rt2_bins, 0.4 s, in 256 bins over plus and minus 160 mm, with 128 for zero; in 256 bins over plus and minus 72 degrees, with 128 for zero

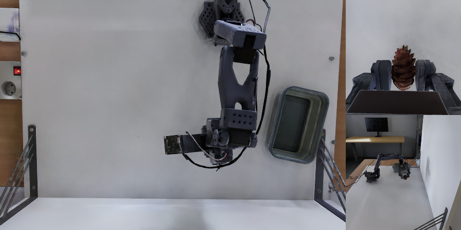R 269 -27 58, 20 -6 -98, -98 -11 -19, 33. Camera 173 -120 618, 7 1 -100, -1 100 1

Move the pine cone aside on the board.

0 104 59 128 131 127 81 221
